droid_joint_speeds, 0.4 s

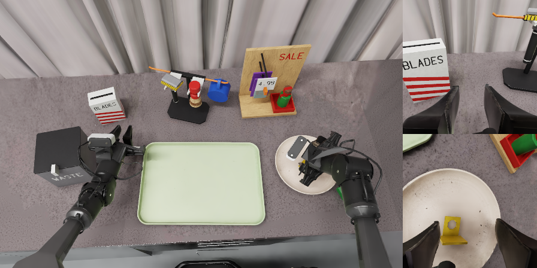R joints -7 73 -59 9 49 -69, 325 -314 98, 52 2 -85, 72 -55 42, 63. L joints -9 81 -39 -7 -22 4, 420 226 108, 95 -12 -28, -13 -99 1, 29. Camera 17 -8 848, 46 0 -89, -3 -100 -2

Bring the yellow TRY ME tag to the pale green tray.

[-0.19, 0.15, -0.22, 0.00, 0.35, 0.11, 0.36, -0.01, 0.00, 0.00, -0.03, -0.01, 0.02, 0.70]
